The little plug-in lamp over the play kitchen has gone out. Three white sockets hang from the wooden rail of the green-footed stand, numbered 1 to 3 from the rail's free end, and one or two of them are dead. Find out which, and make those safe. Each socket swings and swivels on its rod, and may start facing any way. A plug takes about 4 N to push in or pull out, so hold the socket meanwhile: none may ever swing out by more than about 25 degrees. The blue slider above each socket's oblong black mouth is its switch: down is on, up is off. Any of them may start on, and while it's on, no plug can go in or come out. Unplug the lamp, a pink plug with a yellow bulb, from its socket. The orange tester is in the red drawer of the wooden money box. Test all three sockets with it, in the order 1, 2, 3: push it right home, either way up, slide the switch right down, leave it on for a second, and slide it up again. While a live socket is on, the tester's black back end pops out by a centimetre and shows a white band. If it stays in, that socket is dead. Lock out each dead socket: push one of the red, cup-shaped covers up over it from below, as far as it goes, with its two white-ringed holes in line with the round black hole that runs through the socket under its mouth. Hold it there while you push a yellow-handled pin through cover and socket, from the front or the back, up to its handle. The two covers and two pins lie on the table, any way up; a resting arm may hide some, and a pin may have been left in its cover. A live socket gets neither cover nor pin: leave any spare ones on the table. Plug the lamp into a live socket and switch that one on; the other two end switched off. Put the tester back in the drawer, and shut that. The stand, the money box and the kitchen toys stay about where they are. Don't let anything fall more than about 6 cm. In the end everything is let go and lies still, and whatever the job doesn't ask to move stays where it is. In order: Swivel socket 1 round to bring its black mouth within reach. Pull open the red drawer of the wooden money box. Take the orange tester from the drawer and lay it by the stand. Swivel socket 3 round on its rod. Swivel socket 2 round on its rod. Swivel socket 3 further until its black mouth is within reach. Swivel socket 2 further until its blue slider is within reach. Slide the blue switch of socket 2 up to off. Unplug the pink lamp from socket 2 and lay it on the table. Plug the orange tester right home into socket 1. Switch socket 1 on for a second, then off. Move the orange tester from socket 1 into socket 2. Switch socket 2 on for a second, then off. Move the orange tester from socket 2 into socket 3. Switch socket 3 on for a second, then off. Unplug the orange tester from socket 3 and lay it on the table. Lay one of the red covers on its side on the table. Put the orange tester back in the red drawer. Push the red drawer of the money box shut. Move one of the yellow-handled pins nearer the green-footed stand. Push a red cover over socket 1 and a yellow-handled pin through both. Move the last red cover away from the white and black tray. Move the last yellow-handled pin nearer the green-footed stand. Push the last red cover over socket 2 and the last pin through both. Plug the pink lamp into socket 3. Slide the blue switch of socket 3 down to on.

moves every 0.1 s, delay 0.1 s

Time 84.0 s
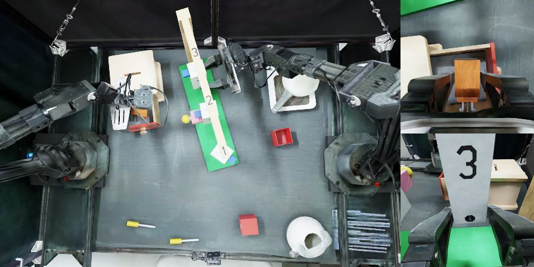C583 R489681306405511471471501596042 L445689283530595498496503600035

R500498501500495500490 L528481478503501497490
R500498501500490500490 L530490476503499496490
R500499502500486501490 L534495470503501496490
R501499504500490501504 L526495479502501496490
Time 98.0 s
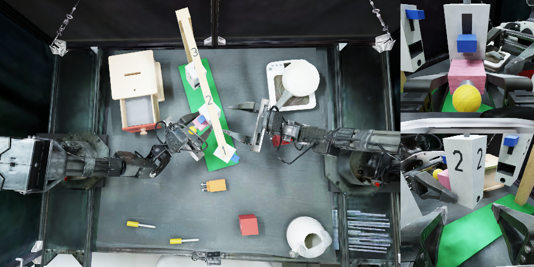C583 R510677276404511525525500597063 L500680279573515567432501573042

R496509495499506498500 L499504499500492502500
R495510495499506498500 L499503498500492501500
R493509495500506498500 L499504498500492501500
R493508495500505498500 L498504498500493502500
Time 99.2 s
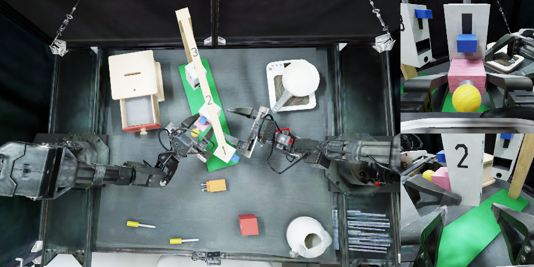C583 R507680275408513537538500593063 L500680279562515577422501562042

L498504498
L498504498
L498504498
L499504498
L498504498
L498504498499500502523
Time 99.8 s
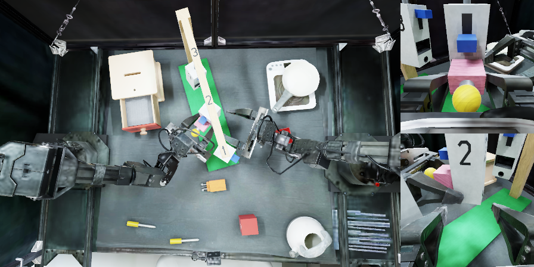C583 R507680274408513537537500593063 L500680279562515577422501562042

L498504498499500502523
L499499498501501501514
L501497498
L501497498
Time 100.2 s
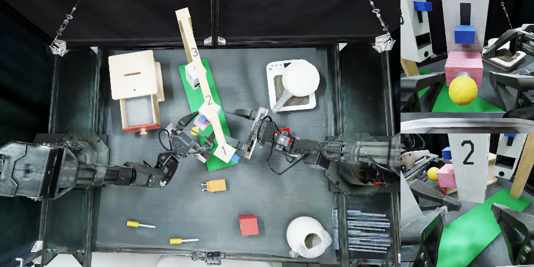C583 R507680274408513537537500593063 L499682279561518577422500562063

L501496499
R501499502 L501497499
L492497488
L482497476
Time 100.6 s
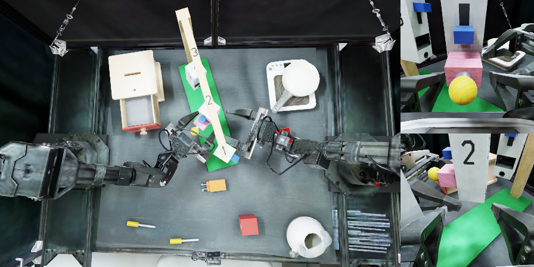C583 R507680274408513536537500593063 L499682278561517577422499563063

L478497472
L472497476499502499500
L467497480498504499500
L468498484498505499500
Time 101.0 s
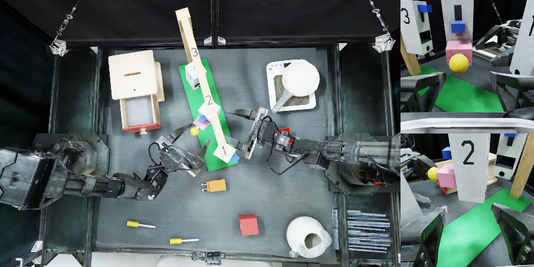C583 R507680274408513536537500593063 L492681267565517574425498566063

R494500503 L465498496498509500500
R488501505 L462497508498512501500
R486503506 L466497514498511501500
R484504506 L476499526499511501500
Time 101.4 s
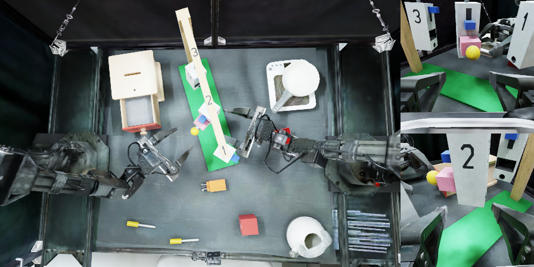C583 R504680275408512537537499593063 L479679265576518563436499577063

R483504507 L484501537499512501500
R484504506 L488503539499509502500
R490503504 L491504540499510503500
R496502501 L497504538499513503500
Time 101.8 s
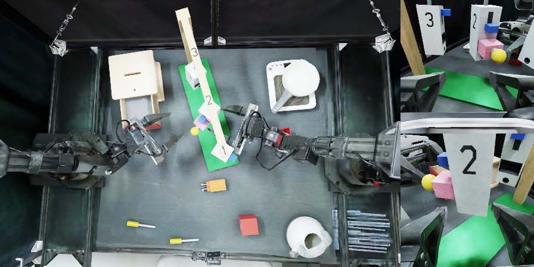C583 R500681277408512537537499593063 L475678275583519552447500585063

R498501500499500500469 L497505544499513503500
R499501500499500500469 L498506544500513504500
R499501500499500500480 L502504543500514503500
R499502500499500500486 L505503545501514503500
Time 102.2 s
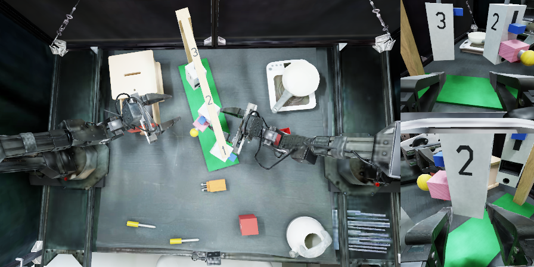C583 R499681277408512537537499593047 L475679288590521537462501592063

R499502500500500500486 L504503536501511503500
R499502500500492500486 L512502533500510502500
R500502500500485500490 L520501531499510501500
R502503502501487499490 L516499527499506500500
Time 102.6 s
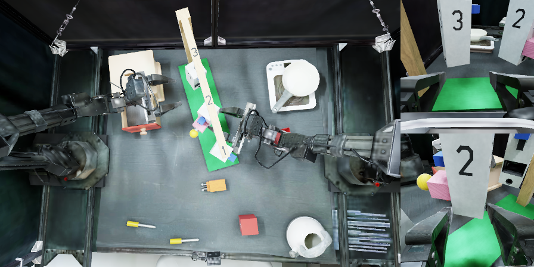C583 R498681277405512528529501596047 L479680300595525520479499598063

R502502501501484499490 L511498521
R502502501500481499490 L511498514
R502502503501481499490 L516499513499497499500
R502502503501484499490 L519499511499497498500
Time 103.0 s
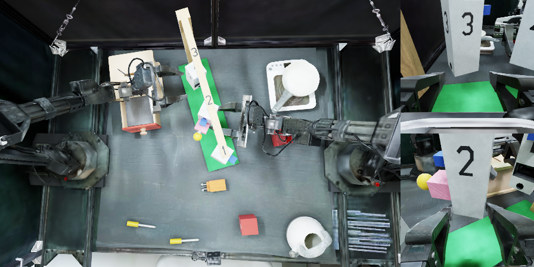C583 R499681276401512507508501600047 L483680305595525518482498598063

R502502502500487500490 L519498510
R502501502500490500490 L515498510
R501501502500495500490 L509498510
R501502503500490499490 L505498509
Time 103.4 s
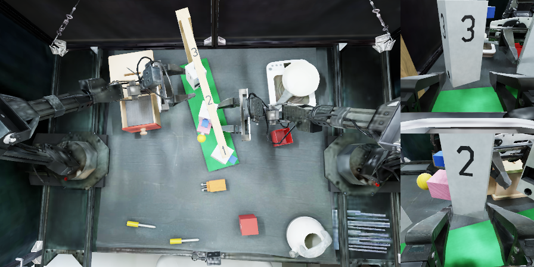C583 R499681277401512494494500600047 L488680305595525518482499598063

R501501503500483500490 L502498509
R502501504500479500490 L501498508499498499472
R502501504500478500490 L501498508499498499472
R502501505500478500490 L501497508499498499484
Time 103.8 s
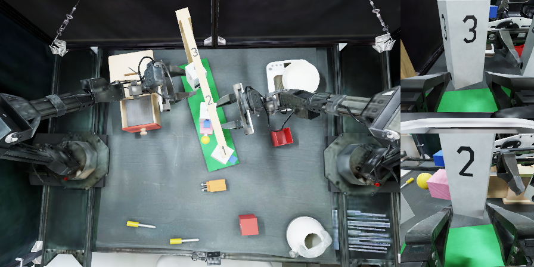C583 R499681276405511470470501595047 L489680305595525518482499598049

R501500505500478500490 L501498506499498499488
R501500505500478499490 L500498506499490499488
R501500506499478499490 L499499505499482499488
R500500506499478499490 L498498501498478499490
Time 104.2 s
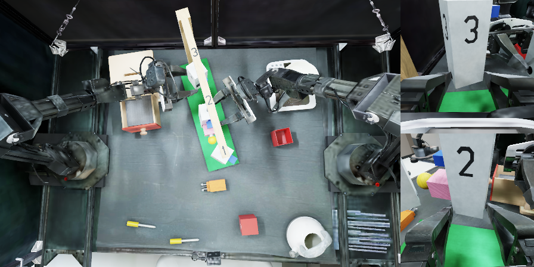C583 R499681276416511447446500584047 L490681306594524524476498597048

R500499506499479499490 L496498500498476499490
R500499507499480499490 L496497500498476499490
R500498507499480499490 L496498500498476499490
R500498508499488499490 L496498499498476498490
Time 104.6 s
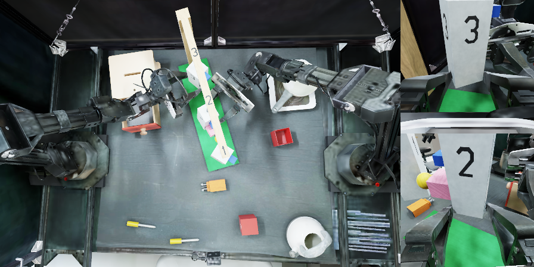C583 R500681276435511424424499565047 L490681307584525548451498587048

R500498507498496499490 L496498499498476498490
R499498506 L498497500499477498490
R499498506 L499497501500477498490
R499498506499502499490 L499497502500484498490
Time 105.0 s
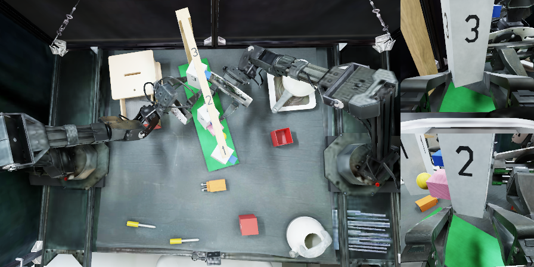C583 R500681276443510419418499558047 L490681306566525571427499568047

R499498506499503499490 L499496502500492498490
R499498506499503499490 L499496504501497499490
R499498504 L499496503
R499498502 L499497504
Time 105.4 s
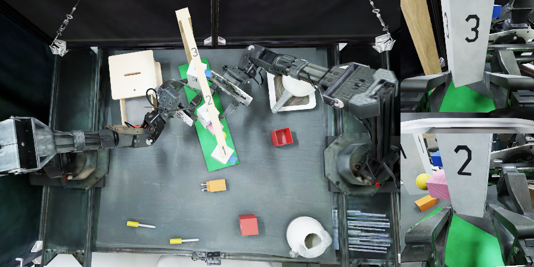C583 R500681277442511419419500559047 L490681305561525575423499564047

R499498501 L499496503
R500497500 L499497503
R500497499 L499497503
R500498498 L499497503
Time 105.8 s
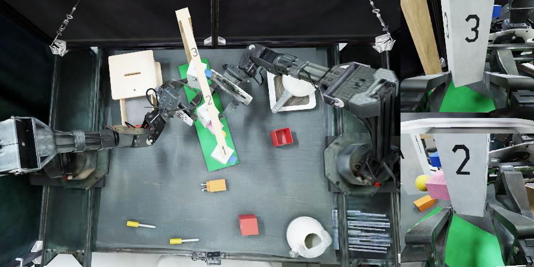C583 R499681278441511420420501560047 L490681305561525575423499563047

R500498498 L500497502
R500498499 L500497502
R500498499 L500497502
R500498499 L500497502
R500498499 L499497502
R500498499 L499497502
R500498499 L499497502
R500498499 L499497502
R500498499 L500498502
L500498502
L500498501
L500498501
L500498501
L500498501
L500498501
L500498501
hold
L500498501
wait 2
R500499500500500500518 L500499500500500500518
R500499499500499500518 L500499500500500500518
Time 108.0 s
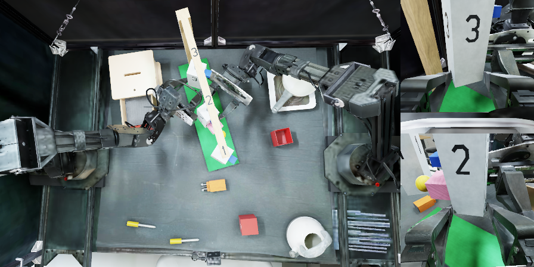C583 R499681278440510420420501560049 L490680307561523576422499562049

R500501499500499500513 L502506495498502502513
R500507500 L504514487497504504500
R500507500 L504514487497504504500
R500507500 L503511490498503503500
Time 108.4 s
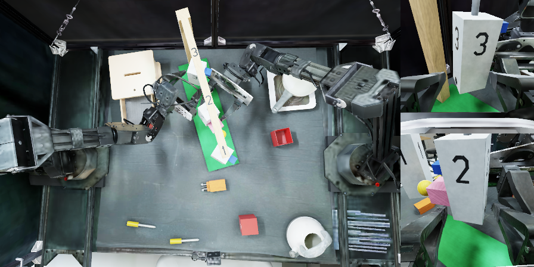C583 R500679278441510420420500560064 L489677309560521578421501561064

R499506500 L502510492499503503500
R500504503500507499500 L493508482499502503500
R501502506500515499500 L485505472
R504499505500519500500 L480500470501508500500
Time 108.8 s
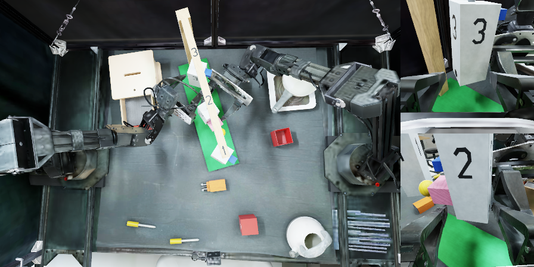C583 R499681278436511424424502565064 L487681303561525575422500563064

R507496506500521500500 L478496474501513498500
R507497503500521500500 L482497483501516498500
R505498500500520500500 L488498488501518498500
R504500497499520500500 L490500493501518499500
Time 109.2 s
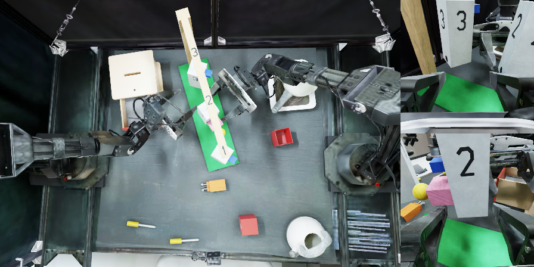C583 R500680280421511440440501580064 L483680293574523563435501576064

R504501496499520499500 L490499494502518500500
R502501493499519499500 L491500494502519500500
R499501491500519499500 L491500495502519499500
R495502490499519499500 L491500496501519499500
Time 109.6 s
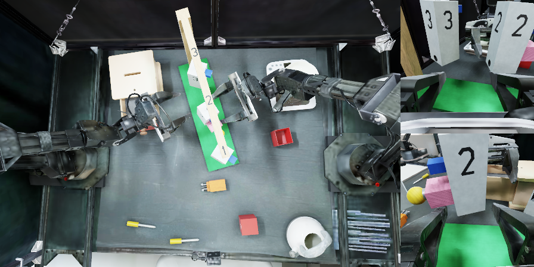C583 R500680280407511465465500594064 L481680288589521540458502591064

R494503490499519499500 L491500496502519499500
R497503492499512499500 L492500495502519499500
R500503494499505499500 L493501495501519499500
R502503497499501499471 L496502495501519499500
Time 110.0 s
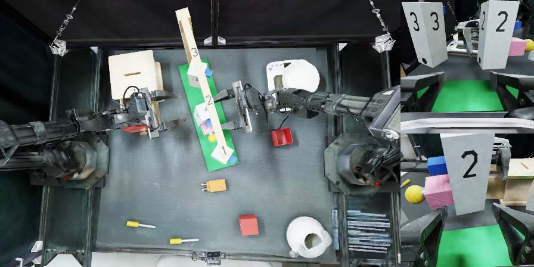C583 R497680278403511480480501598064 L479680285597520517482501598064

R503503497500500499471 L499499497501519499500
R503504496500500499483 L502498499501519498500
R504504497500500499491 L503498502501519498500
R503503497500493499491 L505498503501515498500
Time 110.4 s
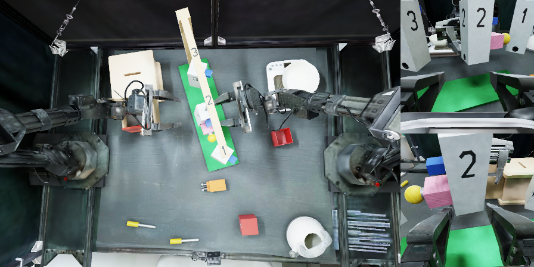C583 R498680278402511481481501598045 L480680282598519495505501600064

R502504498500488499491 L506498505500512498500
R500503499501485500490 L507498505500510498500
R499504499501489500490 L504498508500505498500
R499503499500486500490 L501497509
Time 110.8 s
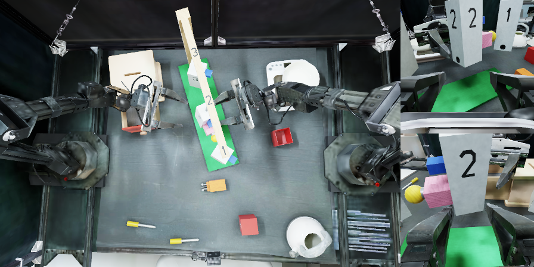C583 R499680278405511470470501595045 L482681280596518478523500597064

R499503500500482499490 L500497509
R499503500501478500490 L500497510499497499500
R499503500501477500490 L500497510499497499500
R499503501501476500490 L500497510499497499500
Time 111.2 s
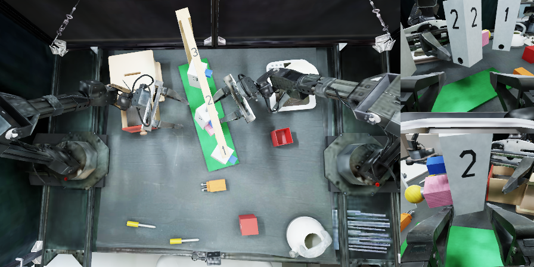C583 R498680277414510450450501587045 L482681280595518476524499597064

R499503501500476499490 L500497508499497499500
R500503502500476499490 L499499506
R499503502500477499490 L500499503
R499502503500485499490
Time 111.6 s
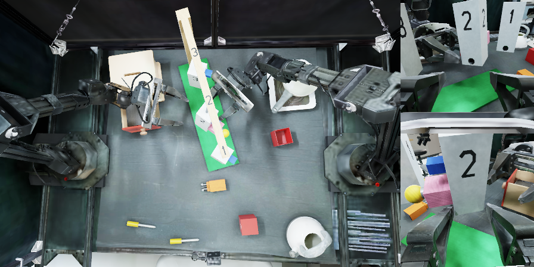C583 R499680277432510427427501568045 L482680282596517478522500598064

R499502503500494499490
R499502503
R499502503
R499502503
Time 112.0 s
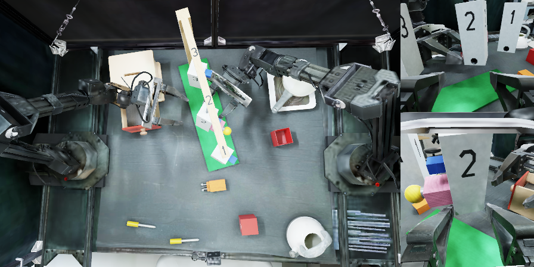C583 R499680277440510421421500561045 L482680282596517479522500598064

R499502502
R499501503
R499501502
R499501502
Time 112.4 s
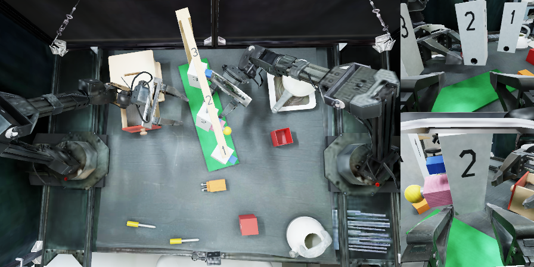C583 R499680277440510421420500560045 L482680282596517479522500598064

R500501502
R500501502
R500501502
R500501502
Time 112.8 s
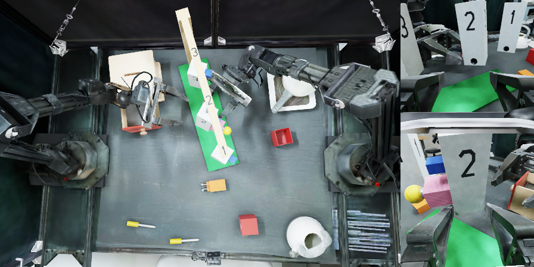C583 R499680277440510421420501560045 L482680282596517479522500598064

R500501502
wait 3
R500501501500500500520
R500501501500500500520
R501497498501499502514
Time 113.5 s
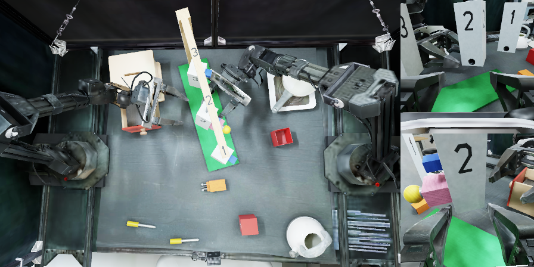C583 R498682278438511422422504562056 L482680282596517479522500598064

R500495495502498503500
R500495494501498503500
R500495495
R499495495
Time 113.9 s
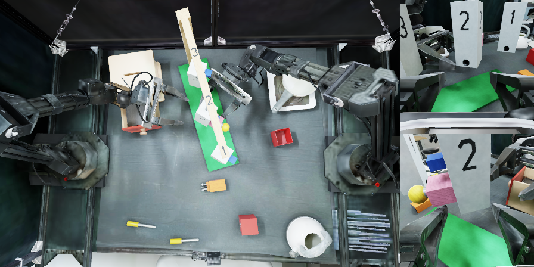C583 R499682279439510422422502562063 L482680282596517479522500598064

R508496509
R517496521
R522497529
R525498531499508499483
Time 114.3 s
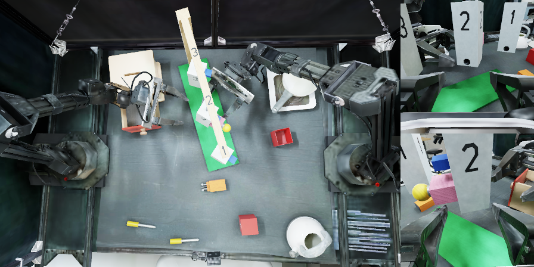C583 R502680281440509420420502560063 L482680282596517479522500598064

R526498528496515498483
R520495519496520499489
R513493513496522500500
R508492509498523501500
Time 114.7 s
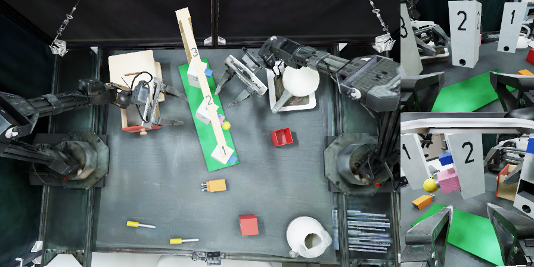C583 R509678290425507434434504575047 L482680282596517479522500598064

R507493508499523501500
R507493508501523500500 L513500497
R507493510503524500500 L526500494
R506493509504524500500 L534501490
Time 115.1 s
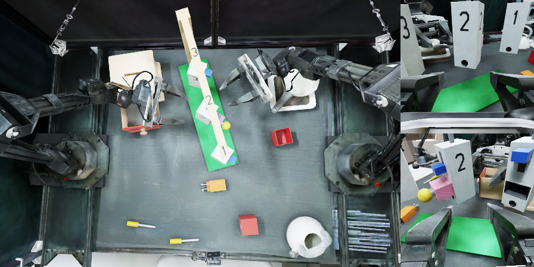C583 R510675291412507453454502589047 L484680283596517480521500598064

R506495508505523499500 L535501489
R506495507506522499500 L531500492
R505494505507520498500 L527500494
R505495504508520497500 L517500496
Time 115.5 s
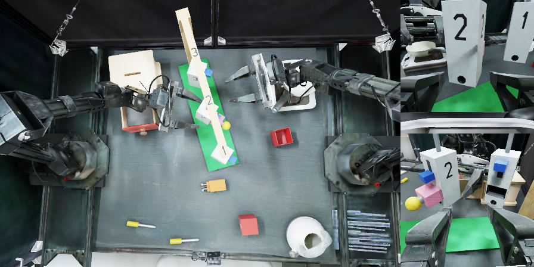C583 R512671294402509480480493598047 L496680280596517479521500598064

R505496503509519497500 L508500498
R505496502510519496500 L503500500500500500468
R505496501510518495500 L502499500500500500468
R506495499509518493500 L501499500500500500481
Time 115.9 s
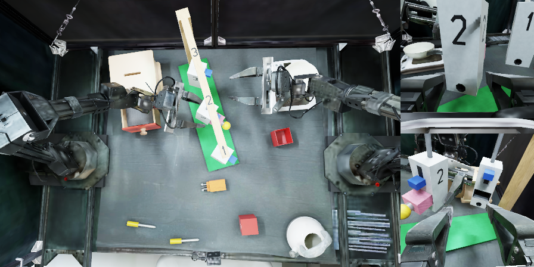C583 R513667296401512505502478597047 L499680279596517479522500598048

R506495498509518492500 L501499500500500500489
R506494495508517490500 L501499500500500500489
R506495492507516487500 L500500500500500500489
R505494486501513483500 L500501500500494500490
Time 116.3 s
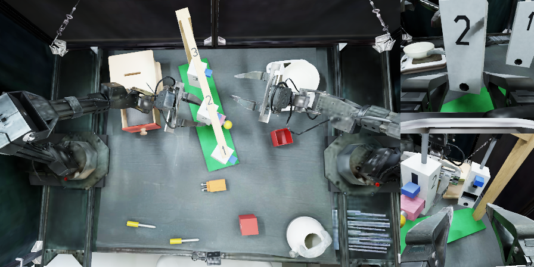C583 R514661295406518528519461590047 L499680279596517479522500598044

R505495482495510481500 L500501499500488500490
R502494481490507481500 L499501499500484500490
R500494481487505481500 L497501499500483500490
R499495482486503481500 L497501499500489500490
